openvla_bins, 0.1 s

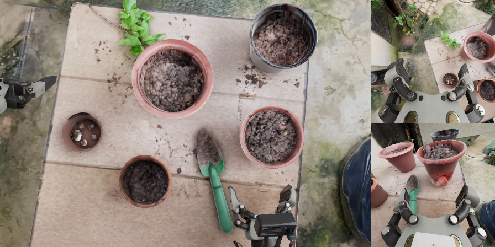R 154 127 811, -5 -95 32, 99 -1 14, 119. L -289 -108 681, 32 -65 69, 92 40 -5, 121. Camera 891, 1 -14 -99

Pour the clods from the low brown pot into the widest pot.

131 128 129 132 128 131 255 128 128 128 128 128 128 255
